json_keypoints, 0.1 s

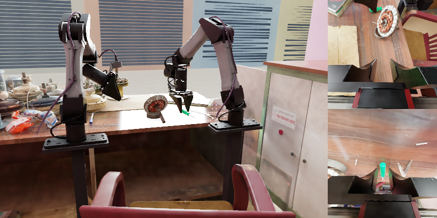R 263 -188 19, -1 -1 -100, 9 -100 1, 34. L 282 123 97, -25 -83 -50, -97 22 12, 44. Camera -891 276 375, 92 -29 -27, -30 -96 1
{"right": {"points": [264.0, -186.5, 139.2, 260.7, -160.6, 19.0, 265.6, -214.5, 19.5]}, "left": {"points": [311.7, 223.0, 156.6, 251.1, 130.1, 100.8, 312.8, 116.2, 93.3]}}

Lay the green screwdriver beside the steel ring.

{"right": {"points": [264.4, -186.2, 138.0, 260.9, -160.7, 17.8, 266.0, -214.1, 18.3]}, "left": {"points": [311.7, 223.0, 156.9, 250.6, 130.2, 101.1, 313.3, 116.1, 93.5]}}
